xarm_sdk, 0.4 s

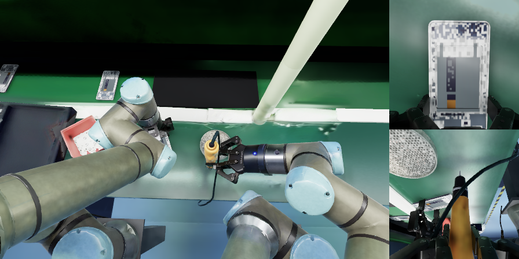R 252 -37 183, 13 83 -55, -99 15 0, 31. L 379 165 46, 0 0 -100, -34 94 0, 79. Camera 77 2 783, 41 2 -91, 3 -100 -1
right.set_servo_cartesian([252.3, -37.1, 183.5, 179.5, 56.9, -99.3])
right.set_gripper_position(300)
left.set_servo_cartesian([378.9, 164.7, 46.0, 180.0, 0.1, -160.2])
left.set_gripper_position(768)

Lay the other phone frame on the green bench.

right.set_servo_cartesian([252.3, -37.2, 183.5, 179.5, 56.9, -99.3])
right.set_gripper_position(0)
left.set_servo_cartesian([376.2, 166.4, 54.2, 180.0, 0.1, -159.8])
left.set_gripper_position(850)
